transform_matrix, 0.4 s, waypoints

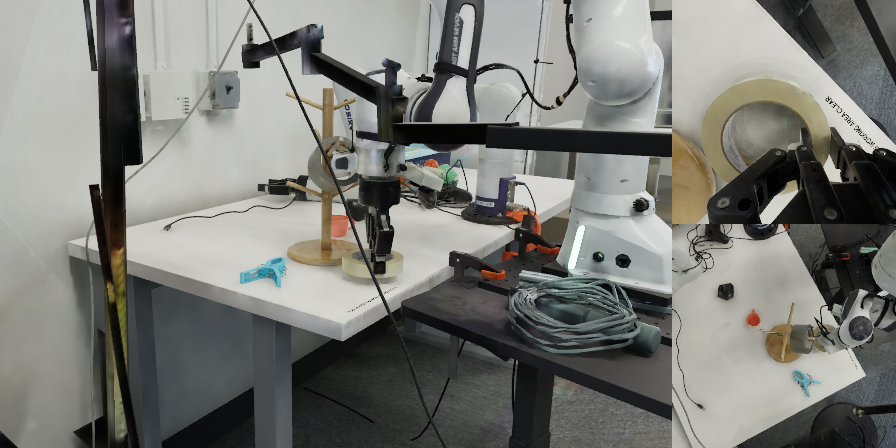R 299 236 39, -2 0 -100, -82 58 1, 21. Camera -438 1035 391, 71 -66 -25, -68 -73 1
matrix: -0.578 -0.816 -0.015 0.299 -0.816 0.578 -0.001 0.236 0.010 0.012 -1.000 0.039; gripper: 0.021

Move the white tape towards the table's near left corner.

matrix: -0.568 -0.823 -0.002 0.293 -0.823 0.568 0.004 0.235 -0.003 0.004 -1.000 0.028; gripper: 0.000
